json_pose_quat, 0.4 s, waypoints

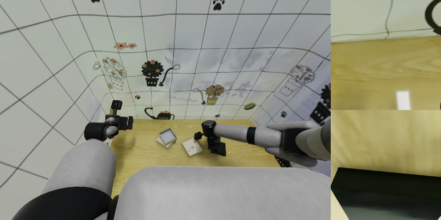R 397 -244 29, -22 -36 -90, 95 -27 -13, 88. L 467 289 179, 74 -8 -67, -9 -100 1, 89. Base. Camera 63 58 686, 69 1 -72, 1 -100 0
{"right": {"position": [0.397, -0.244, 0.029], "rotation": [0.077, 0.770, 0.599, -0.205], "gripper": 0.088}, "left": {"position": [0.467, 0.289, 0.179], "rotation": [0.024, 0.913, -0.039, 0.406], "gripper": 0.089}, "base": [0.000, 0.000, 0.000]}

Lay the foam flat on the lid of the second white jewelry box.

{"right": {"position": [0.401, -0.242, 0.024], "rotation": [0.101, 0.775, 0.596, -0.187], "gripper": 0.090}, "left": {"rotation": [0.023, 0.913, -0.040, 0.406]}}
